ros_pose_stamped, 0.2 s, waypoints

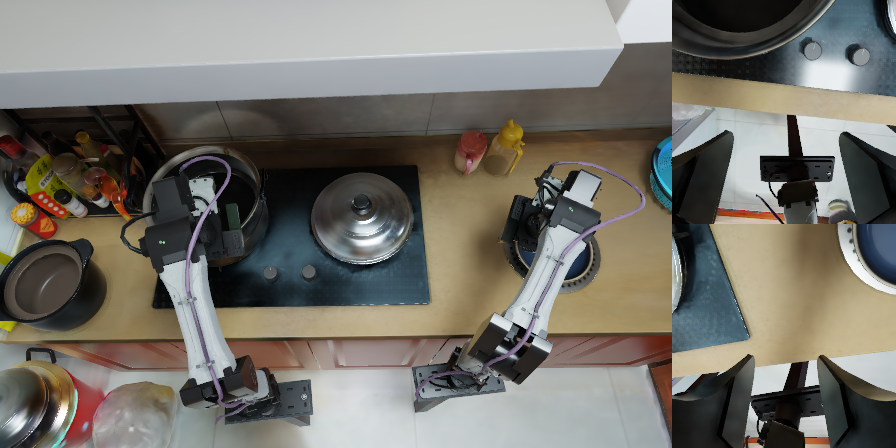R 246 -367 246, 45 3 -89, -36 -91 -21, 52. L 271 271 328, 49 -1 -87, 1 -100 1, 87. Camera -127 23 1152, 46 0 -89, -11 -99 -5
right_pose: {position: {x: 0.2461, y: -0.3668, z: 0.2463}, orientation: {x: -0.950, y: 0.206, z: -0.225, w: 0.063}}
right_gripper: {position: 0.0520}
left_pose: {position: {x: 0.2712, y: 0.2707, z: 0.3281}, orientation: {x: 0.968, y: 0.005, z: 0.251, w: 0.004}}
left_gripper: {position: 0.0870}

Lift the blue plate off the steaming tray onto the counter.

right_pose: {position: {x: 0.2320, y: -0.4055, z: 0.2163}, orientation: {x: -0.919, y: 0.301, z: -0.228, w: 0.114}}
right_gripper: {position: 0.0522}
